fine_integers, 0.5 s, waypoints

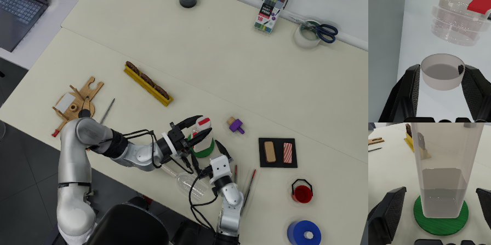R 325 -17 67, 62 76 -20, 77 -64 -4, 76. L 350 9 203, 85 -53 6, 52 82 -24, 38. Camera 106 -58 940, 29 14 -95, 45 -89 0
32472,-1694,6679,-18970,-8546,-15164,7554,34973,904,20257,2411,15279,-6345,3783

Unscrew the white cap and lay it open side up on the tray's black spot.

30840,-7410,10268,-19821,-8453,-15243,7632,35160,975,21643,-452,15812,-8676,0
